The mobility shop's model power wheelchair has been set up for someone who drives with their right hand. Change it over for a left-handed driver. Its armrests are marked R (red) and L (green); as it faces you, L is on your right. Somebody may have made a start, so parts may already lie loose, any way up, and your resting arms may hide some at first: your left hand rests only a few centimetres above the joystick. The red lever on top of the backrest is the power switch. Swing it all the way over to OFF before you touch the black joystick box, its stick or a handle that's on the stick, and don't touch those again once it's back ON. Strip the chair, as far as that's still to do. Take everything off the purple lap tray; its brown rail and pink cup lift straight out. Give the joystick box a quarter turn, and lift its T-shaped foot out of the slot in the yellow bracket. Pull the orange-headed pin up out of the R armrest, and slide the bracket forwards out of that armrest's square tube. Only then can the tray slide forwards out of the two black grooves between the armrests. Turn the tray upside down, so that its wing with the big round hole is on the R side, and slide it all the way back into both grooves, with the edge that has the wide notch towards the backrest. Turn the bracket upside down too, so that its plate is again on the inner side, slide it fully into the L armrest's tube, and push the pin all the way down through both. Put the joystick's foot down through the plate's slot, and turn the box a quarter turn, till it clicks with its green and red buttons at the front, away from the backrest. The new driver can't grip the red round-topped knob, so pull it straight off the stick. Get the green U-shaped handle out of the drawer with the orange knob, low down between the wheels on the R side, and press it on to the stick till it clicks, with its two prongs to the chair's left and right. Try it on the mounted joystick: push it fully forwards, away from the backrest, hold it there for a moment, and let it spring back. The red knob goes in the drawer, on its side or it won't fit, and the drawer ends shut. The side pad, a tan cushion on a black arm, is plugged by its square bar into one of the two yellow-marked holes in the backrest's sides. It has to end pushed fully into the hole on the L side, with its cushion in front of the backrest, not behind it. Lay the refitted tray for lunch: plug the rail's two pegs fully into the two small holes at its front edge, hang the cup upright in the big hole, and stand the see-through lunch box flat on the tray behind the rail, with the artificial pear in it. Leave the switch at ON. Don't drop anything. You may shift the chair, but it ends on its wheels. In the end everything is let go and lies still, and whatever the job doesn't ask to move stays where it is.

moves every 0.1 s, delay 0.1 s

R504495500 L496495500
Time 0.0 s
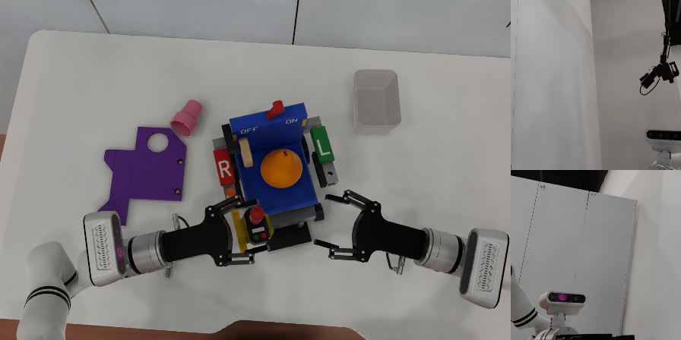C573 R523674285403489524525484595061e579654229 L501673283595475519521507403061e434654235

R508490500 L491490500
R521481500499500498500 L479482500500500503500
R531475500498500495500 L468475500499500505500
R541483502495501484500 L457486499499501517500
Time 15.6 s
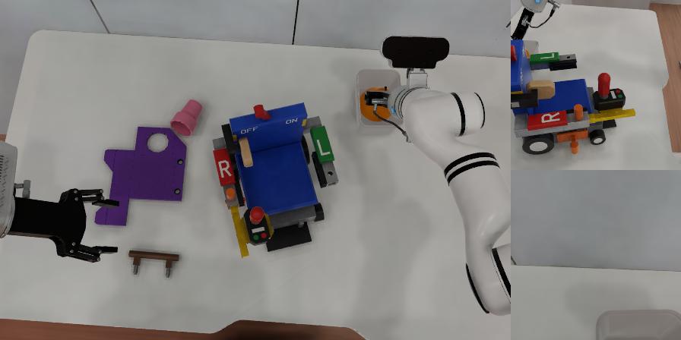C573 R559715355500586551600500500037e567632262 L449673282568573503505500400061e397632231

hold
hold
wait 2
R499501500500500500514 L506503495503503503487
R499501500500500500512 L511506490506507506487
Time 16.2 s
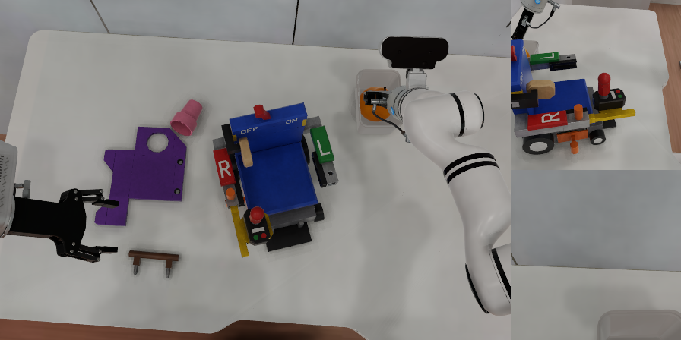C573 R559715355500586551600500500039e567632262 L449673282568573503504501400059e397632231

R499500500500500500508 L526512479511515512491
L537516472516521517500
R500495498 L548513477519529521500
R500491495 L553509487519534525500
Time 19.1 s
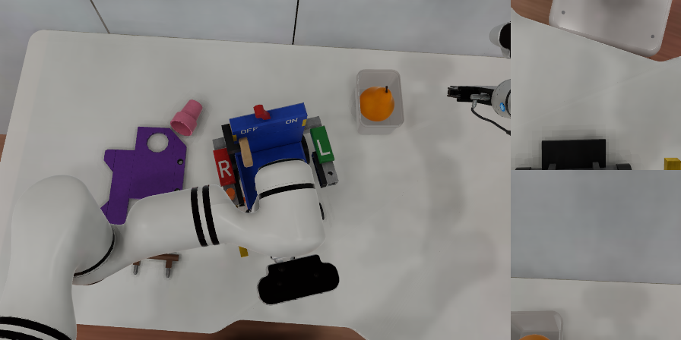C573 R591695347500586551600500500048e591631253 L500699285491599507402493480034e455620269

L496500500498531499490
L495500501498534499490
L495500501497536499490
L495500502497537499490
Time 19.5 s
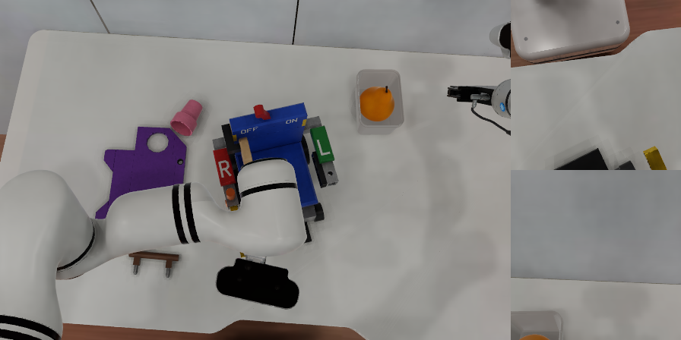C573 R591695347500586551600500500048e591631253 L499699285496600506404494528034e451618271

L495500502498537499490
L495500503498537499490
L495500504497537500490
L496500504497534500490
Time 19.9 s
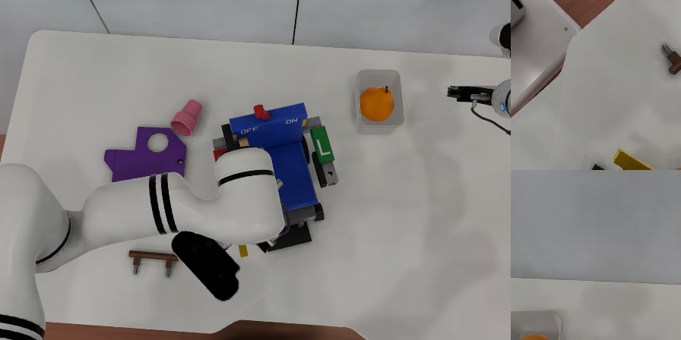C573 R591695347500586551600500500048e591631253 L498699285500600505431496572034e446616272

L497500504498532499490
L497500504499522499490
L498501503499513500490
L499501502499506500490
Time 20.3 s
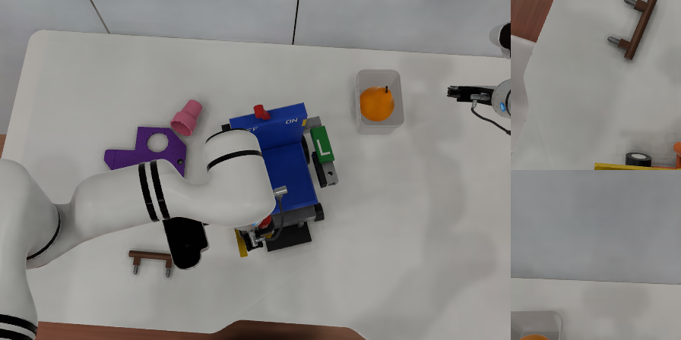C573 R591695347500586551600500500048e591631253 L497699287502600501473500596034e444614272

hold
L499489501
L499478501
L482476497501498500490
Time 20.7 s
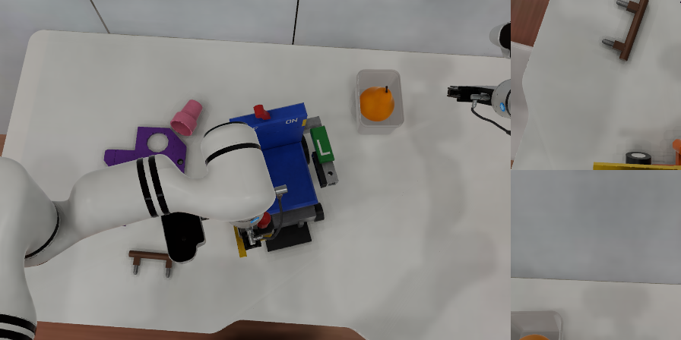C573 R591695347500586551600500500048e591631253 L496698287502600500475501597034e444613272

L465479492501497500490
L450484489501496500490
L447487488501495499490
L444493487501494499490e444502477
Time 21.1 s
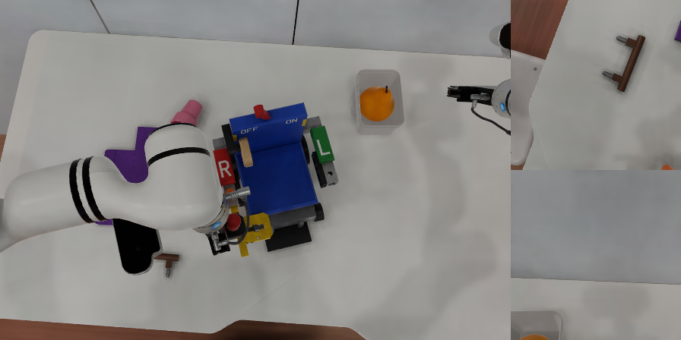C573 R591695347500586551600500500048e591631253 L485689284503600501472500596034e432609272

L444496488501494499490e446503471
L444505487500495499490
L446512487500495499490
L450522487501494499490
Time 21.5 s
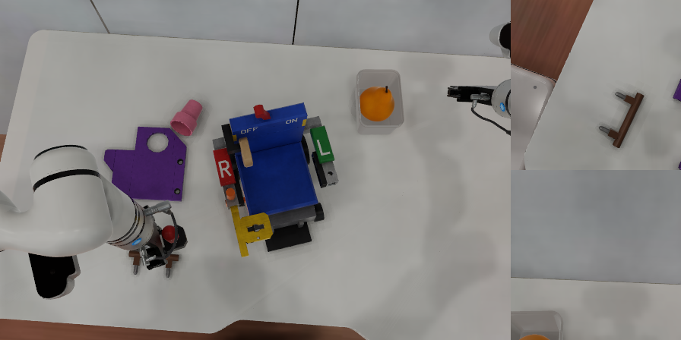C573 R591695347500586551600500500048e591631253 L460689278505600502465500594034e407610259

L453529489501494499490
L456534488500495500490
L457536488500495500490
L461535489500495499490
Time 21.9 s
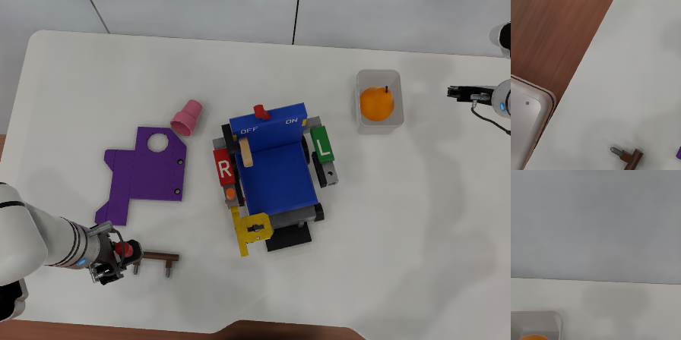C573 R591695347500586551600500500048e591631253 L442701274506600503460499592034e393613243

L463533490500495499490
L468529491500496499490
L470526491500496500490e496510475
L479527494e500514482
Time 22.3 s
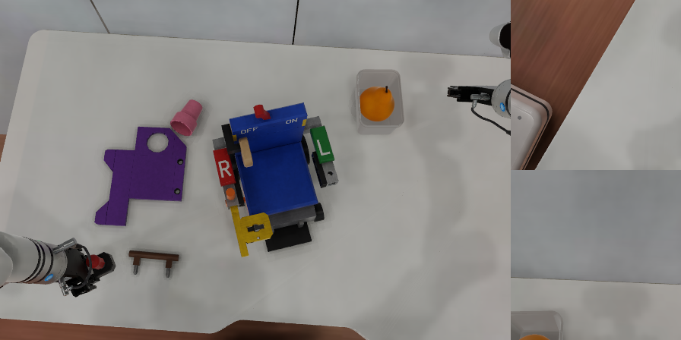C573 R591695347500586551600500500048e591631253 L427714271507600504456500590034e389617230

L489529496
L497523498
L500516499
L502508500
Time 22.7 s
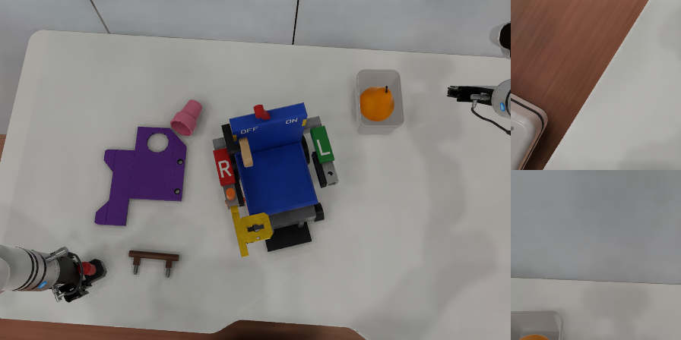C573 R591695347500586551600500500048e591631253 L422723270507600504454499589034e389621226

L501503500
hold
hold
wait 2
R492498496500497502471 L501502500
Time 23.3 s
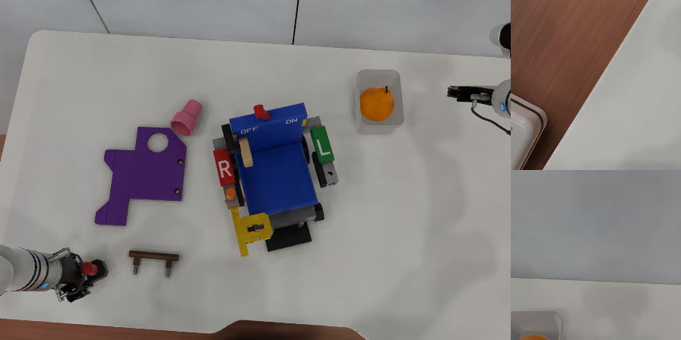C573 R591695347500586551600500500048e591632253 L422725270507600504454499589034e390622226

R485496492501493503471 L501503500
R471493482502487505481 L500502500500500500514
R459490474502483507500 L500501500500500500514
R451490470502481509500 L500501500500500500512
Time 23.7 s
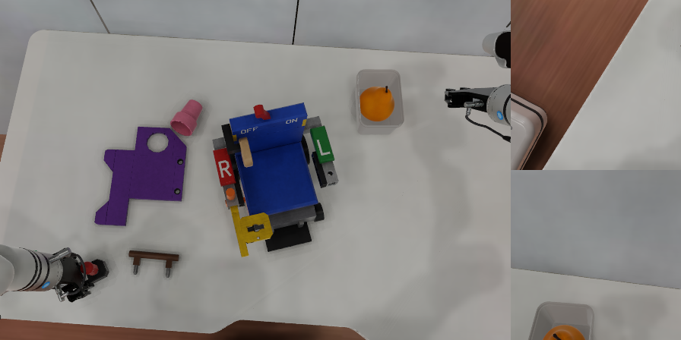C573 R581691343488584553599505515020e593634249 L423725270507600504454499589040e390623226

R449490469503480509500
R449490468505479510500 L500494499
R448490468506479510500 L499488499
R448494468506481510500 L492474500
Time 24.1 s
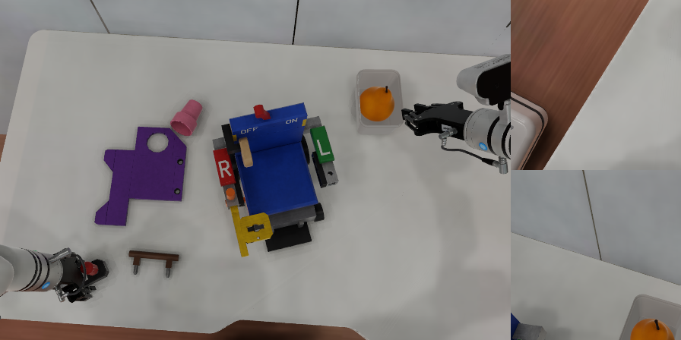C573 R562686333464578551590513542020e595639241 L423725270507600504454500589047e390622226

R446496468507481510500 L487464499
R447501469509481511500 L470463500
R446503469510481512500 L457467499
R446508469509483512500 L461477500
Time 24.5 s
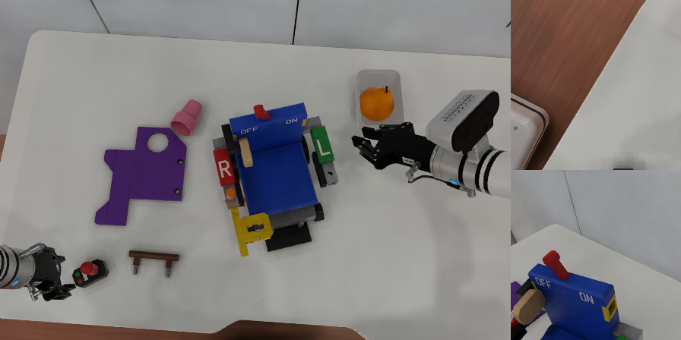C573 R537684320437563545568516572020e591647232 L416711270508600504455500589047e385612223

R446511470510484512500e474519482 L475485499
R446513469510484512500 L490493499
R446513469510485513500 L495498499
R453510474510488512500
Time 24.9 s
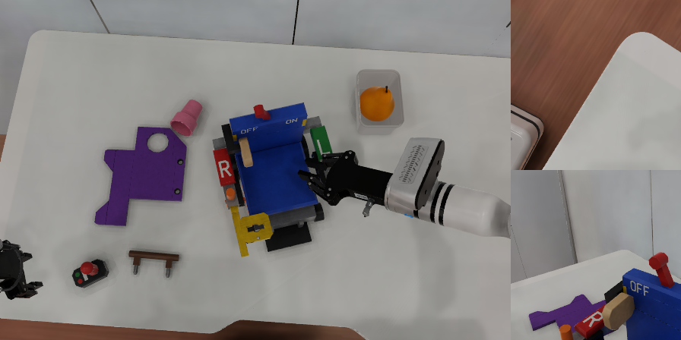C573 R515688308418545536545510589020e582654226 L407706270507600504454499589047e383605220

R460508478508490510500
R464507484506492508500e491502502
R464506486505493507500e493500506
R470506497504497504500
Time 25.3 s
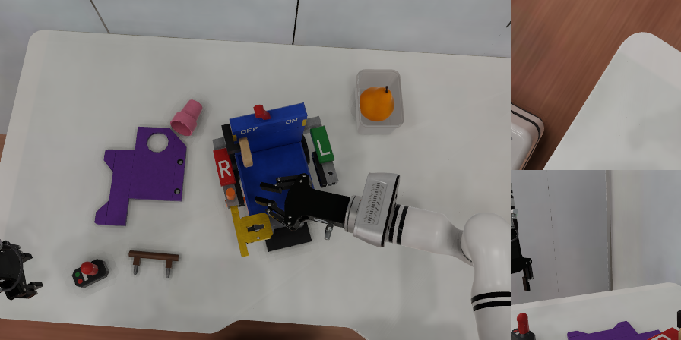C573 R499692299409530528530502595020e575656225 L407706270507600504454500589047e383605220

R470507503
R474505504
R480504503e498497511
R489502502e503497508
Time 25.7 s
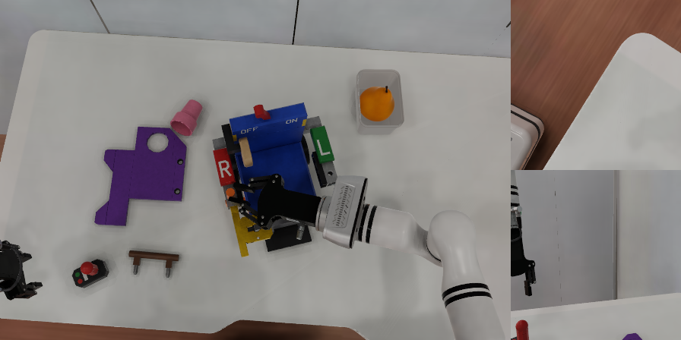C573 R488695300408527527529501596020e570656228 L407706270507600504454499589047e383605220

R499500503
R501500500500500500480
R500500499500500500480
R500500500500500500486
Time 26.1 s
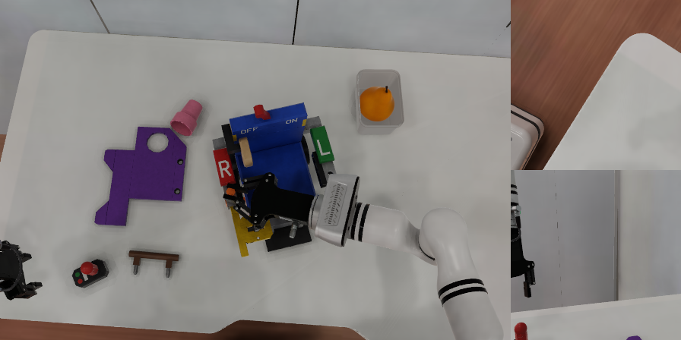C573 R487695301408526528529500596014e571656229 L407706270507600504454499589047e383605220

R500501500499500500486
R500501500499500500486
hold
hold
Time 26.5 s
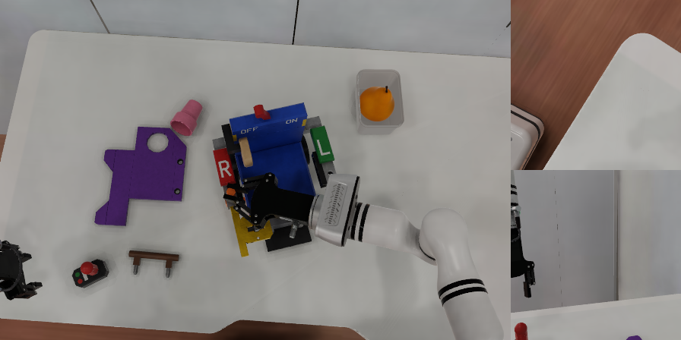C573 R487695301408527527529501596014e572656229 L407706270507600504454499589047e383605220

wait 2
R500489500
R500478500
R500475500
R501476499e519495500
R508488499496500497490e525492504
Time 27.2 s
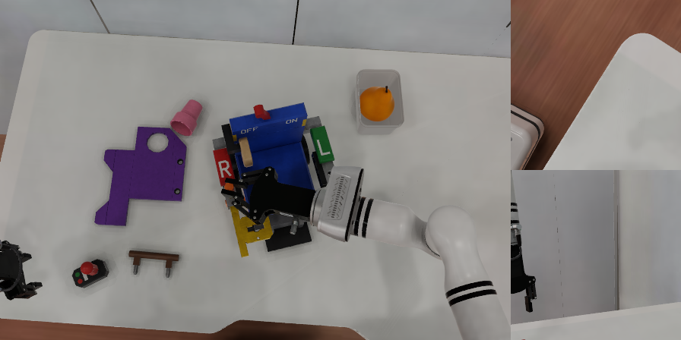C573 R486686301407526527528502596014e575655228 L407706270507600504454499589047e383605220

R518500501491502494490
R533507500482505487490
R545509497474507482490
R556513500473511477490
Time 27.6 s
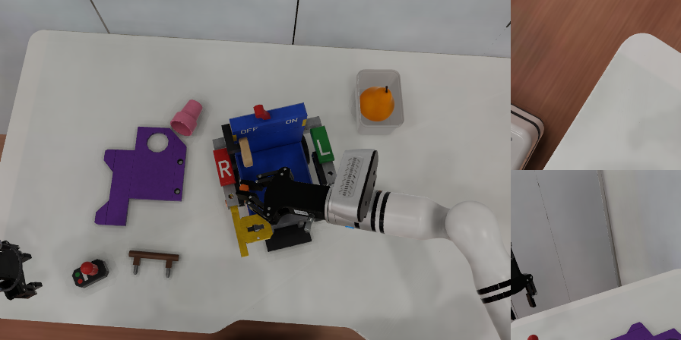C573 R495686300413542524535522591014e586650231 L407706270507600504454499589047e383605220

R558514498472513476490
R557517498474514476490
R555520498476516476490
R551525498479517476490
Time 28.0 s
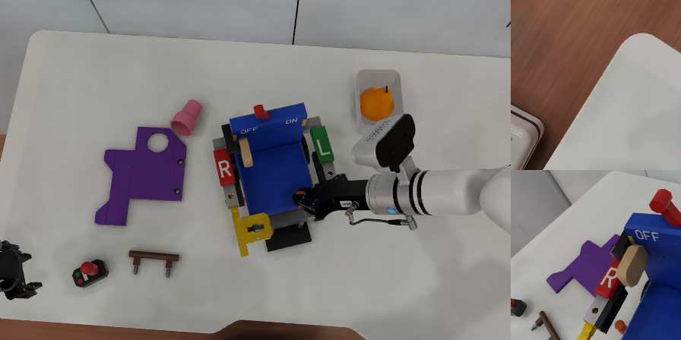C573 R518693298436575514564542564014e598637242 L407706270507600504454499589047e383605220

R549529498481517477490
R545532497483518478490
R543534498486518479490
R538533498489517480490
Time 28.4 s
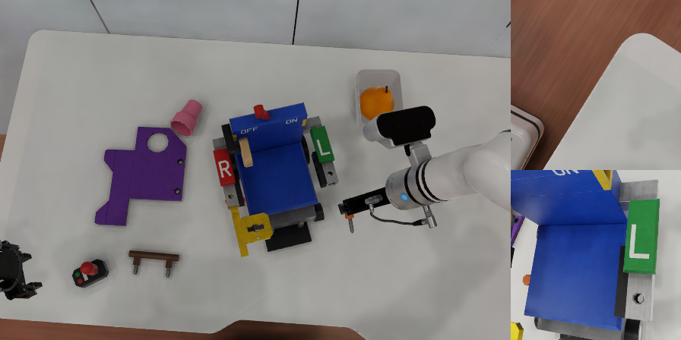C573 R539706297466594503590531530014e596630251 L407706270507600504454499589047e383605220

R535531497490517481490
R529527497492514483490
R526525497494513485490
R516526497496509490490
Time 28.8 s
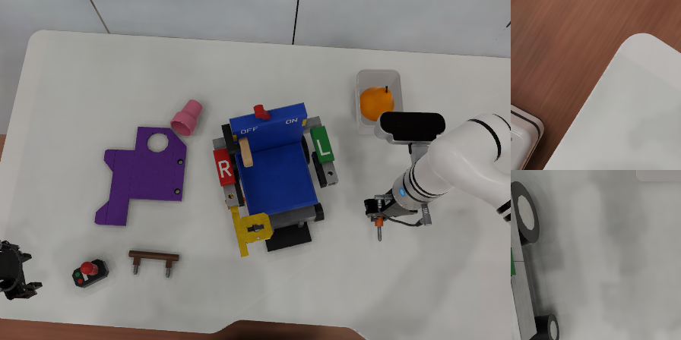C573 R553717296490599495599511505014e590629256 L407706270507600504454499589047e383605220

R510528497498505493490
R502522499499501497490
R497516499
R497508500
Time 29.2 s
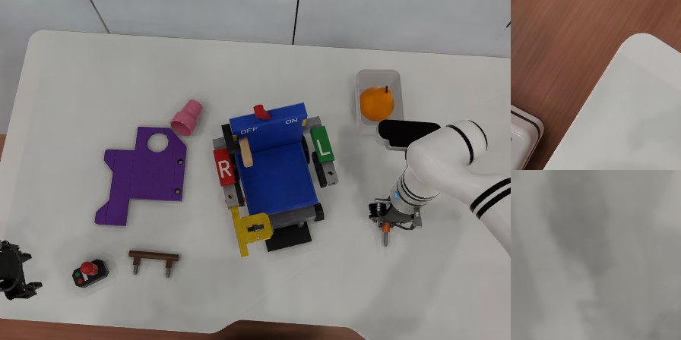C573 R559728295500600491600499495014e583632257 L407706270507600504454499589047e383605220

R498503499
hold
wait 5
R500502500
R500503500
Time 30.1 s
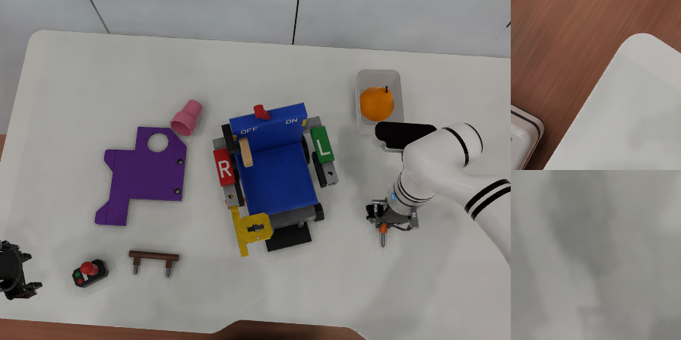C573 R559729295500600491600500496014e582632257 L407706270507600504454499589047e383605220

R499502499500500500514
R499501500500500500509
R500500500500500500507
hold
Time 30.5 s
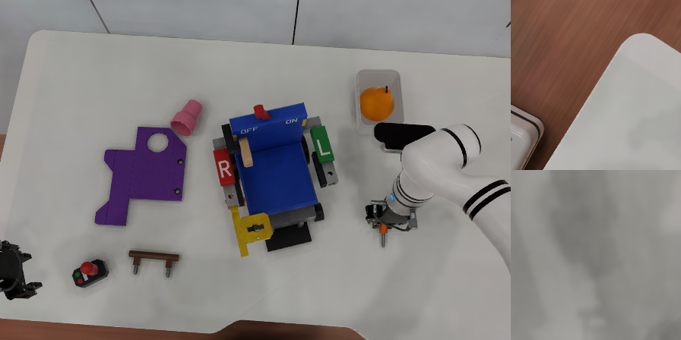C573 R558730295500600491600500496022e582633257 L407706270507600504454499589047e383605220

hold
hold
R500494500
R500488501
R498475501500498501500
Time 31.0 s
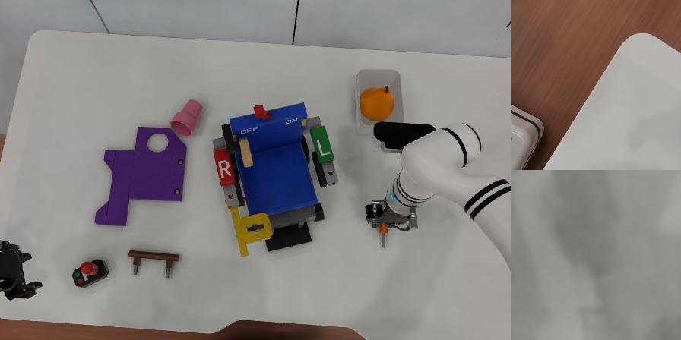C573 R558728295500600491600500496022e583632258 L407706270507600504454499589047e383605220

R496463502500495503500
R482458500500480512535
R469457497500465519535
R462459495502461523524
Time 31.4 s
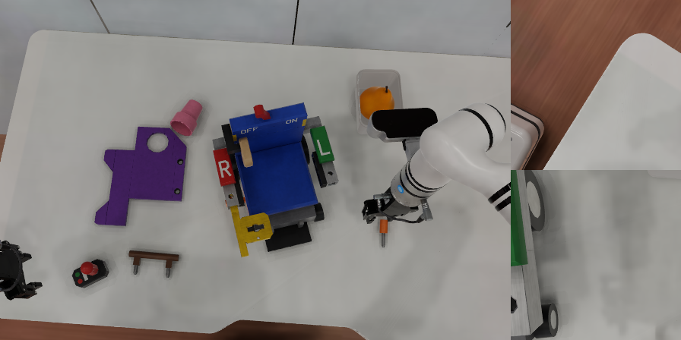C573 R552714295489599490597512520042e588627258 L407706270507600504454499589047e383605220

R461461495505461524506
R461469494509462525500
R460475493511463525500
R460484493514465525500
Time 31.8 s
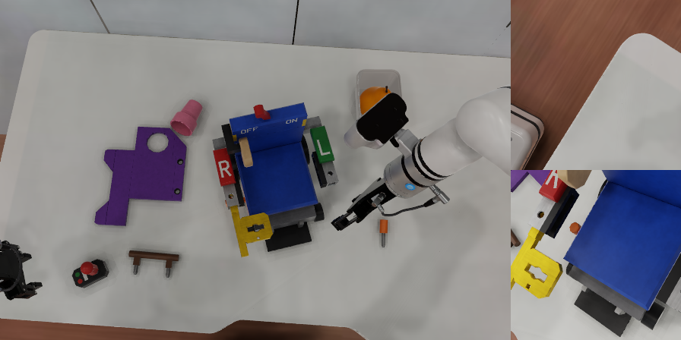C573 R535699293462591486558535573057e590625258 L407706270507600504454499589047e383605220

R458489494516466526500
R459496493518468527500
R457499493521469528500
R459506491518477523500
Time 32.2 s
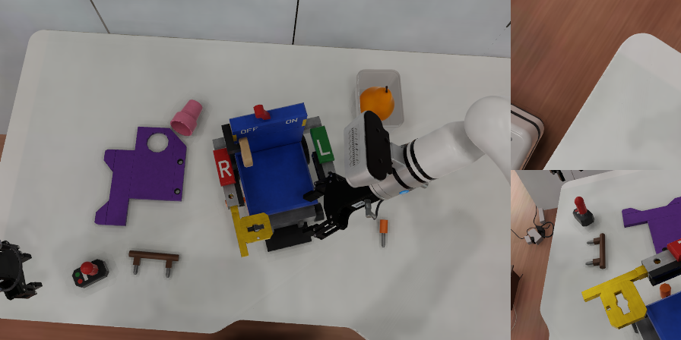C573 R518695291437576484499520598057e588630256 L407706270507600504454499589047e383605220

R459510491514484518500
R467515492507491509500
R474517492500498503500
R481514494
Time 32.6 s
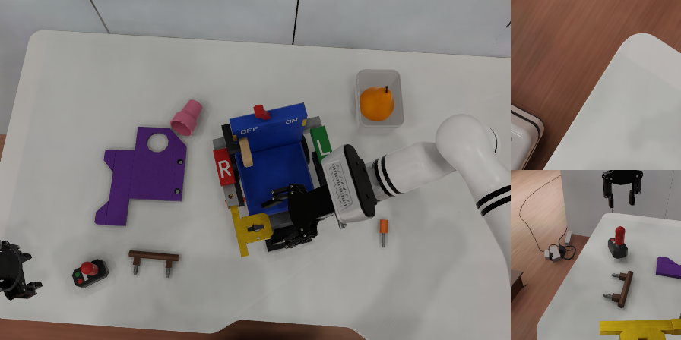C573 R504700289427566482476500597057e581637254 L407706270507600504454499589047e383605220

R485512495
R492506498
R497501499
R499500501500501500460
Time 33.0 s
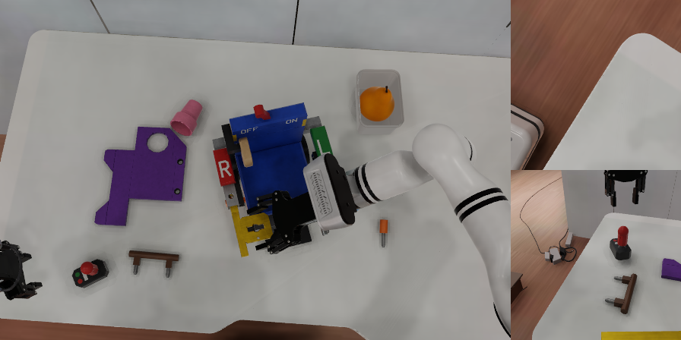C573 R499704287426565481476500597057e577639254 L407706270507600504454499589047e383605220

R499500501500501500460
R500500500500500500460
R500500499500500500460
R500500499500500500460
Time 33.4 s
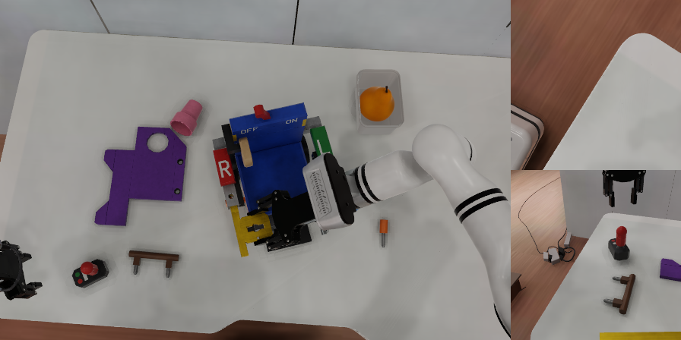C573 R499703287426565482476500597044e577639254 L407706270507600504454499589047e383605220

R500500499500500500460
hold
hold
hold
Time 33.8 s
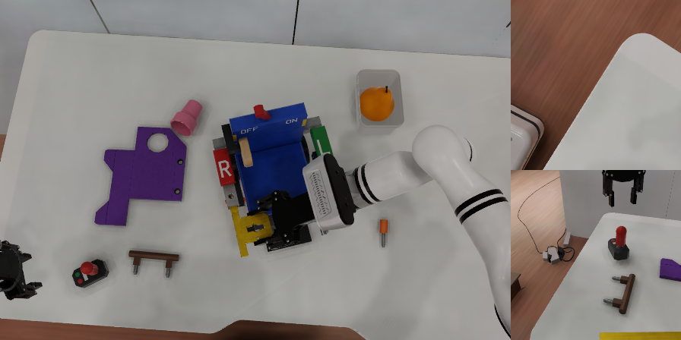C573 R499703287426565482476500597044e578639253 L407706270507600504454499589047e383605220

hold
R503500490
R506500480
R508501472
R508501474
R507501477
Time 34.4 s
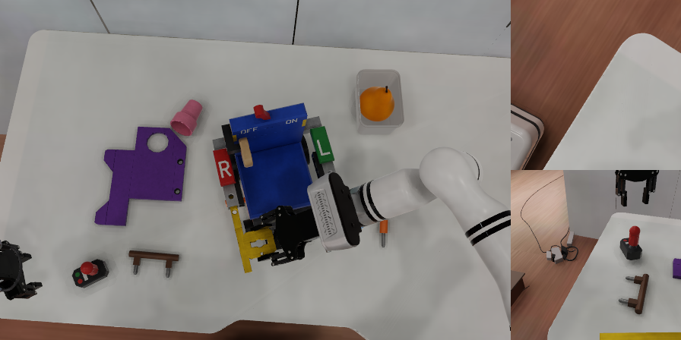C573 R500703280426565482476499597044e583642248 L407706270507600504454499589047e383605220

R507501479
R519503485495502491490
R530505489490503483490
R541507494489503474490
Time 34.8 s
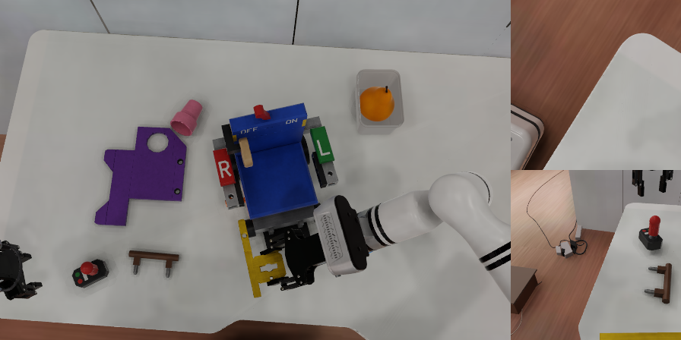C573 R506704271432570479478508597044e588643243 L407706270507600504454499589047e383605220

R549508495487505468490
R552507497489506465490
R553507497490507464490
R552507497493507464490
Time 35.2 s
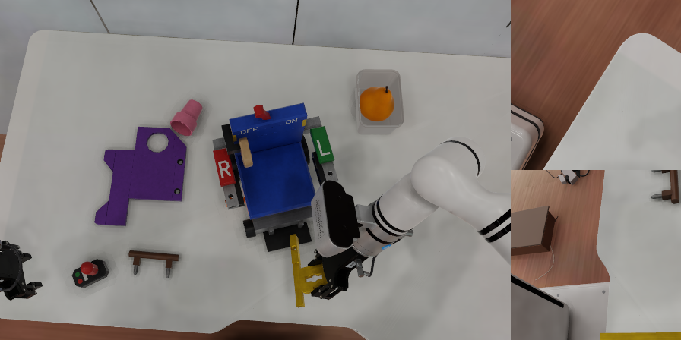C573 R526708267467588467499535594044e587634254 L407706270507600504454499589047e383605220

R551506497495507464490e473491518
R549506496497507464490e471496513
R549507493499508463490
R546506494502507465490
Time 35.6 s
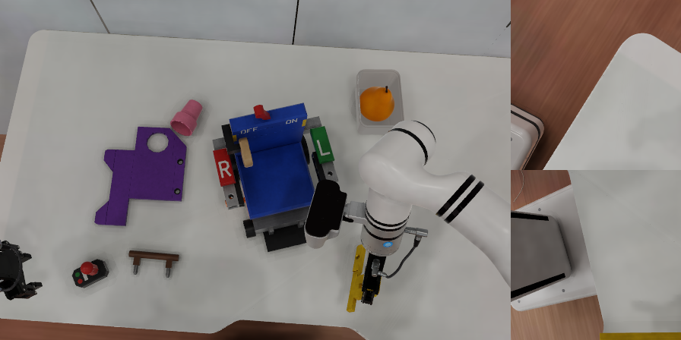C573 R549712264512591460531534589044e577630261 L407706270507600504454499589047e383605220

R543505495503506468490
R538505496505505471490
R534504496506504473490
R523512496504502482490
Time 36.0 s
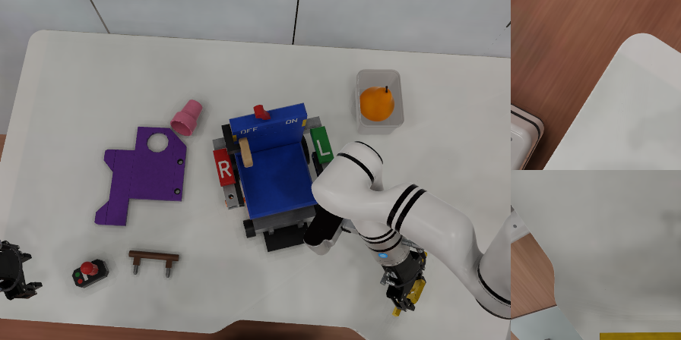C573 R568714262549578461551510585044e565632262 L407706270507600504454499589047e383605220

R515520497503501488490
R505519499502500495490
R498515499
R498508500
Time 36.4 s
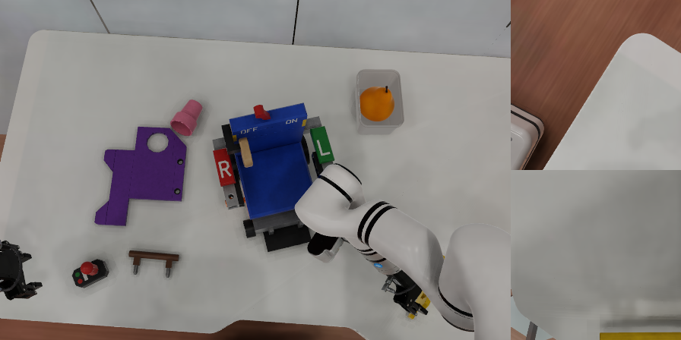C573 R574721260560571463553500585044e557635260 L407706270507600504454499589047e383605220

R499502500
hold
hold
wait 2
L503501506500497500485
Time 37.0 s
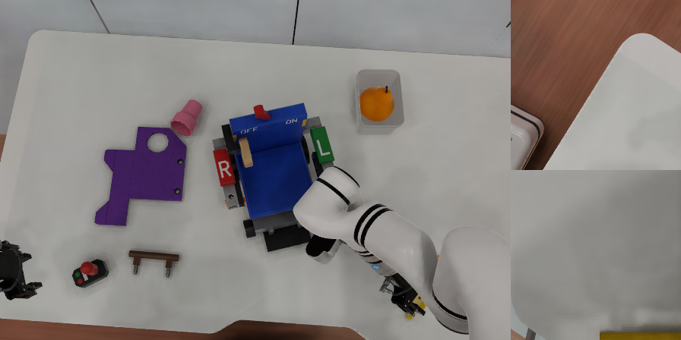C573 R573722260559571463553500585044e555636259 L407706270507600504454499589047e383606220

R500501501 L507502512501494500485
R500501501500500500514 L516505527503488499490
R499501500500500500514 L522507537504483499500
R499501500500500500512 L527508545505482499500
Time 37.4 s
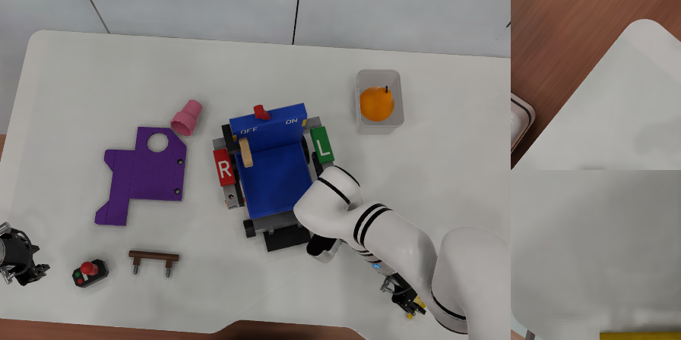C573 R574722261560571463553499585044e555636259 L409706275506600506444498583033e384608224

L528509547505481499500
R496497502501500502500 L530509548506480498500
R493494504503500504500 L530509548506480497500
R488485508507500507500 L530509547506480497500
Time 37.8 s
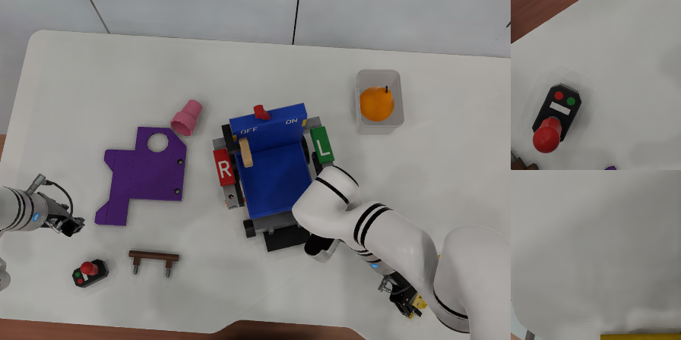C573 R572721261559573465553499585056e558635260 L421710297504598517418493557032e392618237

R483478511510500510500 L531509547506480496500
R484472518510499517500e549476511 L531510547506481495500
R486469523509498523500e557471507 L530509548506481495500
R490467528509497527500 L530508546506481495500
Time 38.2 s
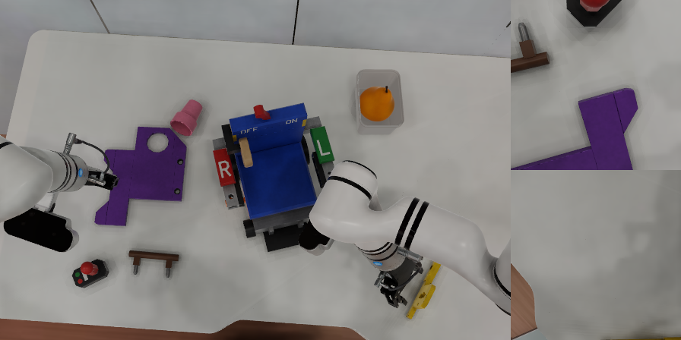C573 R563712267542588477551498586056e574629262 L432714316503596527404495528032e404625249

R492469528509496528500 L530507543505483495500
R493470528510496528500 L522506529504489497500
R492470528511495528500 L515504519503493498500e520507509
R492470527511495527500 L507503508501497499500
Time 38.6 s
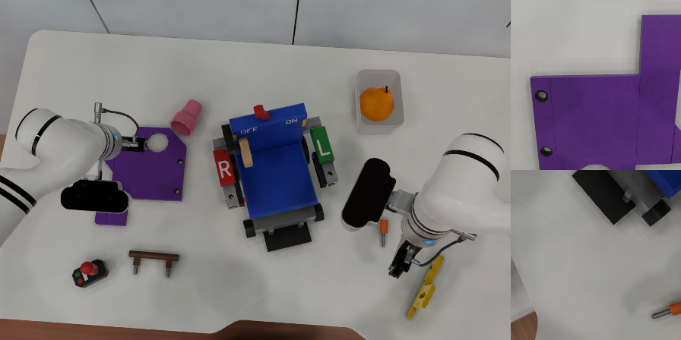C573 R557699279503600493542505591056e597620255 L441716331501594534400499506032e416629257

R492470526511496527500 L505501502
R491472524512496526500
R492474522511497524500
R495483515507498517500
